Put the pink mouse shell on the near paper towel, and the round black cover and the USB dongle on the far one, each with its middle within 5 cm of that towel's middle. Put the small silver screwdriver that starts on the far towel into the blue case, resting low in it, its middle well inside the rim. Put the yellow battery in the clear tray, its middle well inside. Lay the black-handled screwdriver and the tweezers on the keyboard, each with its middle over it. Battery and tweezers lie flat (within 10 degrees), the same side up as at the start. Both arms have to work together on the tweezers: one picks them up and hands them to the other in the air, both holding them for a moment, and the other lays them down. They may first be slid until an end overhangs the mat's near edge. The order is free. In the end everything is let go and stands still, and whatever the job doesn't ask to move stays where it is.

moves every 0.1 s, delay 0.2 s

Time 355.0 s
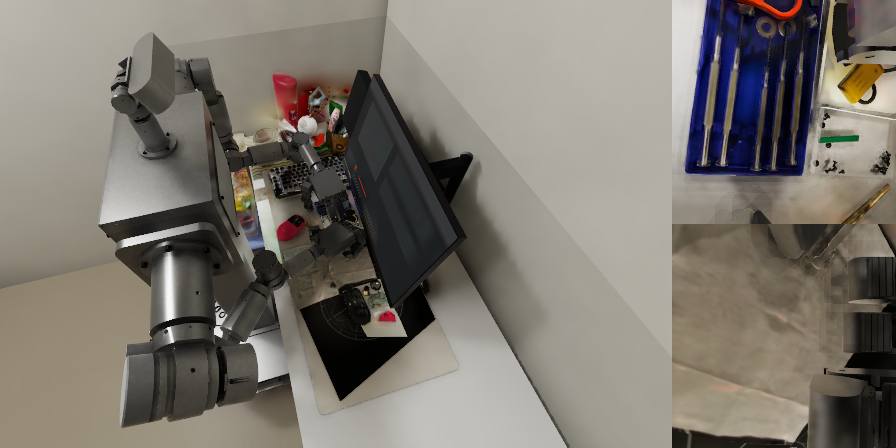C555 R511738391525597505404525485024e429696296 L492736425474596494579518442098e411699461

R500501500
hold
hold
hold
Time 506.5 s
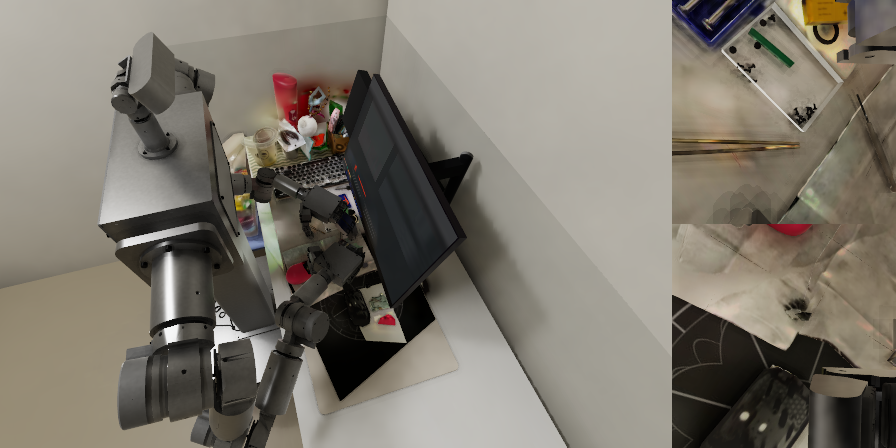C555 R500727366478597507409482462097e456701257 L495736405485596478599515495097e385688422

R502499501501501500500e488501504
R501498501502502500500
R501499501
R501499501501501500500
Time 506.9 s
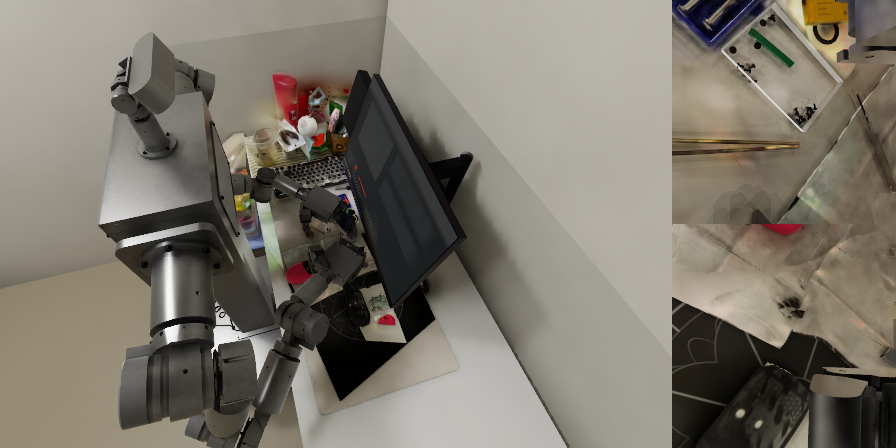C555 R501727366479597509408484463097e452702258 L495736405485596478599515495097e385688422

R502499501501502500500
R502499501501502499500
hold
hold
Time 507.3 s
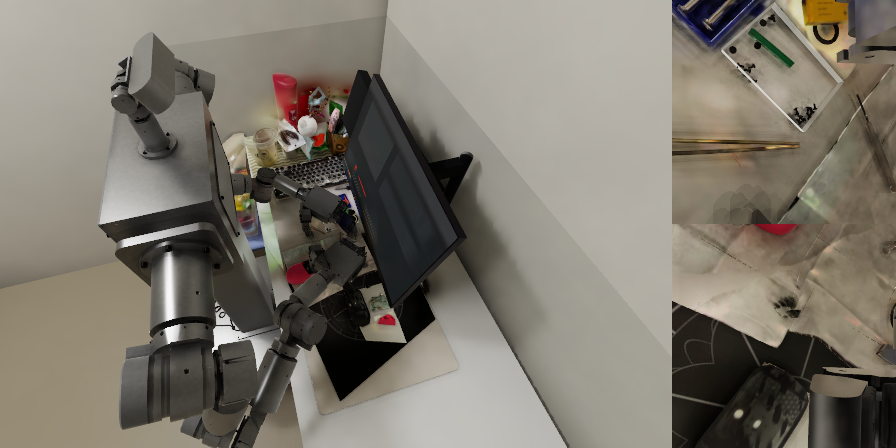C555 R502726366480597511408485465097e450702259 L495736405485596478599515495097e385688422

hold
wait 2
R504504501501502500500
R508508503501504500500
R510510504500505499500
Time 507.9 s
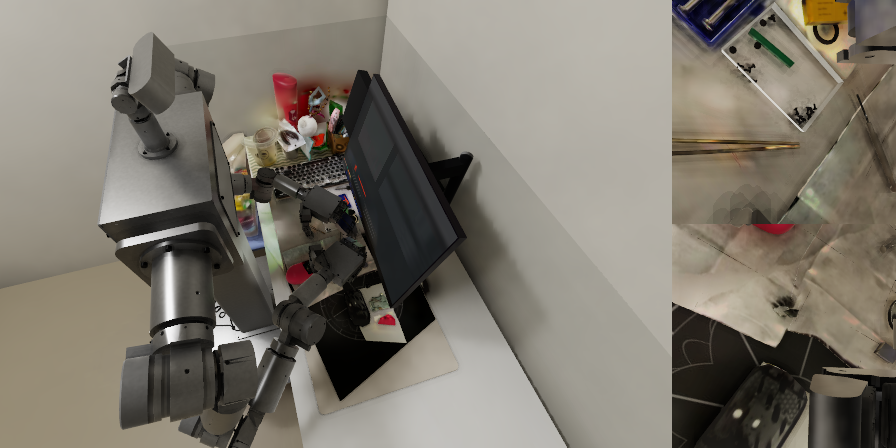C555 R502726367481597512407486466097e448702260 L495736405485596478599515495097e385688422

R508507503500504499500
R506508503501503500500
R507510503501504500500
R506508502500503499500
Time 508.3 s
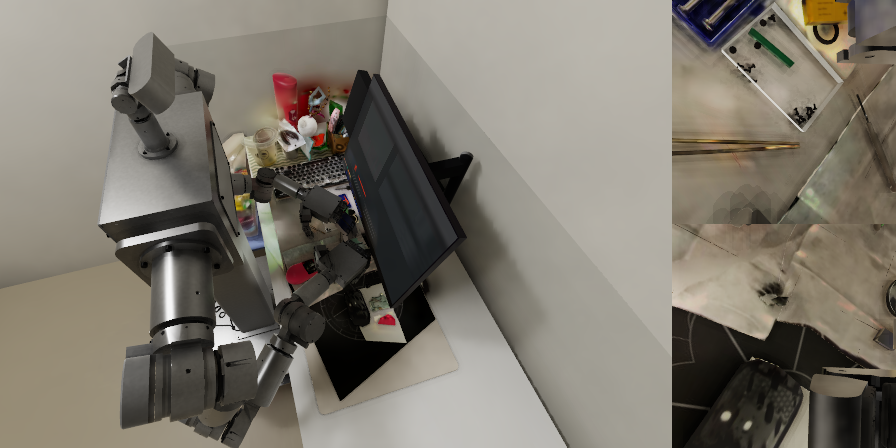C555 R505729368482598513405487471097e445702263 L495736405485596478599515495097e385688422

R503506501
R501504500
R500503500
R500504500
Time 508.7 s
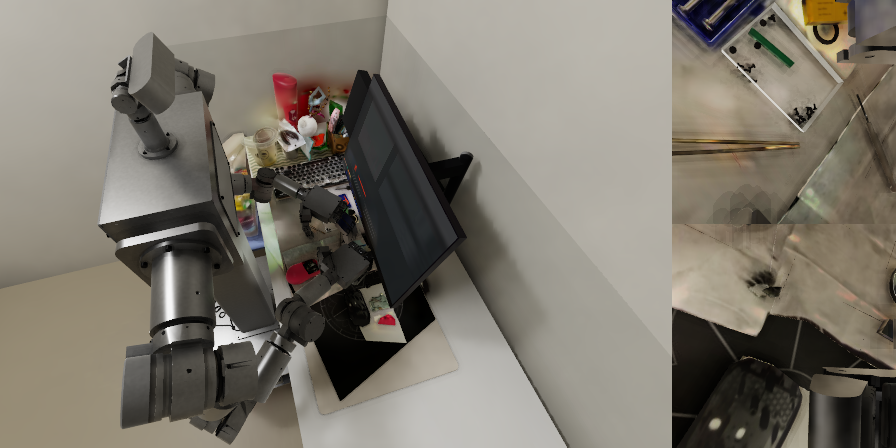C555 R508733369483598515404488475098e442702266 L495736405485596478599515495097e385688422

R500503500
hold
R494498499498496502500
R488497498496491503500
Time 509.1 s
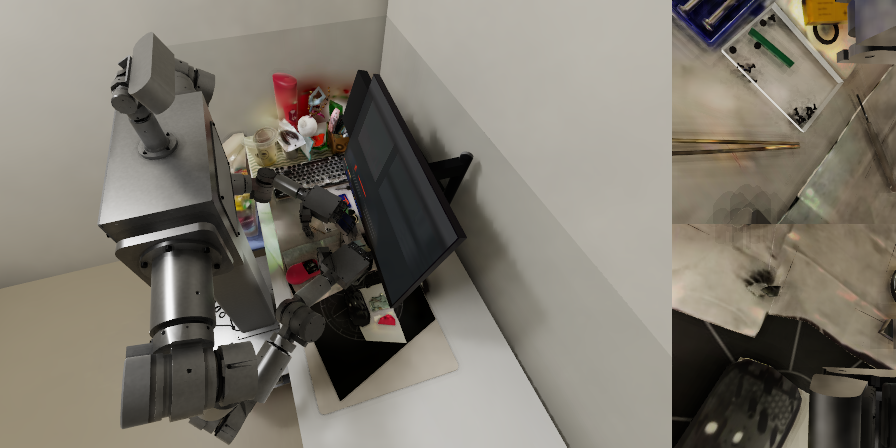C555 R508733369484598515404488474097e443702266 L495736405485596478599515495098e385688422

R490498499496492503500
R491498499496493503500
R489498499496492503500
R490498498497492502500
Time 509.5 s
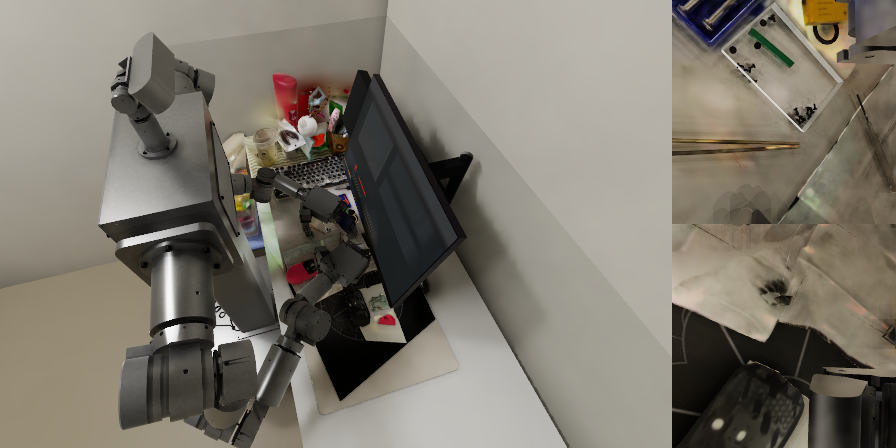C555 R504732368479597509407483466098e452702262 L495736405485596478599515495098e385688422

R491498498497493502500
R492498499497493502500
R492498499497494503500e528493495
R493498499497495502500e526493496
